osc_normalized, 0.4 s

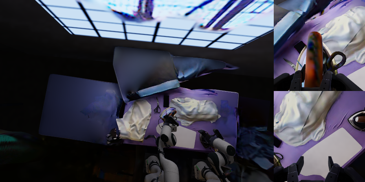R 480 -88 260, 4 8 -100, -76 -64 -8, 61. L 604 217 169, 43 -32 -84, -62 -78 -2, 41. Camera 771 601 1493, 5 0 -100, 12 -99 0

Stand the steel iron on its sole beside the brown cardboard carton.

[0.106, 0.213, -0.034, 0.062, 0.104, -0.158, -0.35, -0.144, -0.255, -0.014, -0.012, -0.010, -0.182, 0.98]
